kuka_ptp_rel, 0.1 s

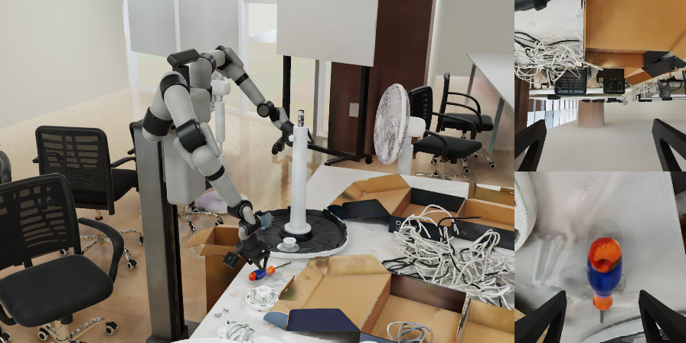R joints -63 39 -110 -79 -123 -13 8, 338 -192 59, 14 25 -96, -87 49 0, 60. L joints -82 93 -112 -102 -96 14 5, 352 416 309, 82 -7 -57, 8 100 0, 89. Camera 860 -1661 965, -31 89 -34, 94 33 0

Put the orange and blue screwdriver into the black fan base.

R: PTP_REL {A1 2.02, A2 -1.62, A3 0.12, A4 3.09, A5 0.04, A6 1.30, A7 -0.36}
R: GRIP(60.4)
L: GRIP(89.9)
